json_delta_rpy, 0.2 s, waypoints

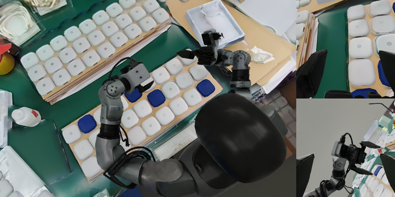R 308 -101 185, 38 83 40, 54 15 -83, 82. L 329 41 133, 20 -82 -54, -96 -6 -27, 68. Camera 97 150 758, 23 -11 -97, -48 -88 -1

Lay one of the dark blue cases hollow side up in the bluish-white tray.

{"right": {"position": {"x": -1.1, "y": 0.4, "z": 0.8}, "rotation": {"roll": 0.1, "pitch": -0.2, "yaw": 0.2}}, "left": {"position": {"x": -5.0, "y": 45.0, "z": -30.7}, "rotation": {"roll": 16.0, "pitch": 9.6, "yaw": 6.9}, "grip": 0.85}}
